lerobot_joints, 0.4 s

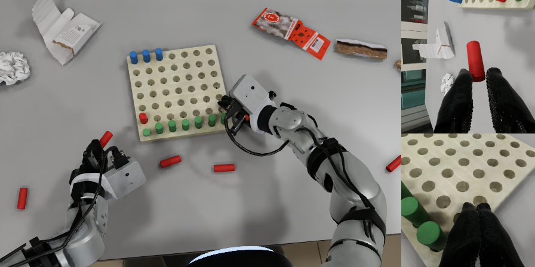R joints -44 -33 73 47 62 -4 22, 401 -61 23, 59 63 -50, 74 -68 1, 0. L joints -24 68 -59 -39 -8 59 15, 307 176 96, 86 -8 -51, -51 -21 -83, 13. Camera 7 31 963, 34 -4 -94, -11 -99 0
{"right_j1.pos": -44.1, "right_j2.pos": -32.7, "right_j3.pos": 72.5, "right_j4.pos": 47.1, "right_j5.pos": 62.0, "right_j6.pos": -3.7, "right_j7.pos": 21.9, "right_grip.pos": 0, "left_j1.pos": -23.8, "left_j2.pos": 68.1, "left_j3.pos": -59.5, "left_j4.pos": -39.3, "left_j5.pos": -7.9, "left_j6.pos": 59.2, "left_j7.pos": 14.9, "left_grip.pos": 16}

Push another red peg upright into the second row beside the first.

{"right_j1.pos": -44.2, "right_j2.pos": -32.8, "right_j3.pos": 73.0, "right_j4.pos": 46.8, "right_j5.pos": 62.1, "right_j6.pos": -2.0, "right_j7.pos": 22.0, "right_grip.pos": 0, "left_j1.pos": -42.7, "left_j2.pos": 67.7, "left_j3.pos": -81.1, "left_j4.pos": -36.6, "left_j5.pos": 9.1, "left_j6.pos": 62.7, "left_j7.pos": 1.2, "left_grip.pos": 0}
